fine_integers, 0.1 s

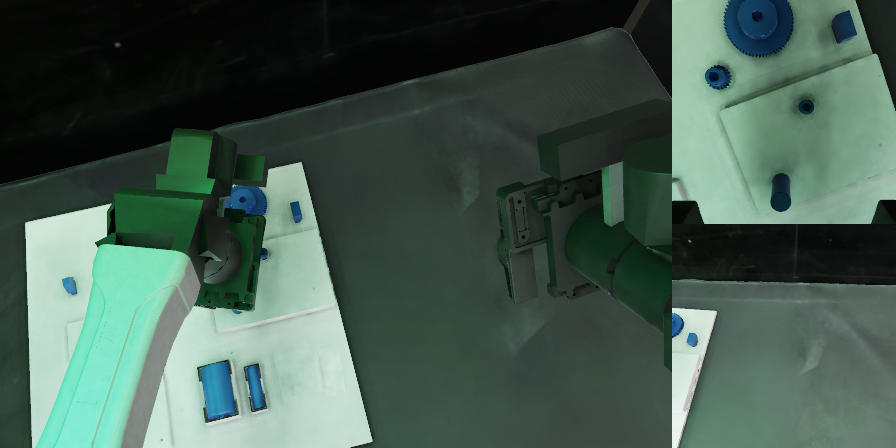R 340 -244 236, 76 1 -65, 2 -100 0, 73. L 428 55 88, 22 -11 -97, -41 -91 1, 33. Camera 182 -7 757, 41 -11 -91, -31 -95 -2
34023,-24378,23637,-28498,-214,-13044,7344,42761,5462,8771,29906,-6466,3763,3322

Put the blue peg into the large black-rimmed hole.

34014,-24376,23614,-28509,-219,-13017,7344,43477,5686,6987,29975,-6472,3594,3260
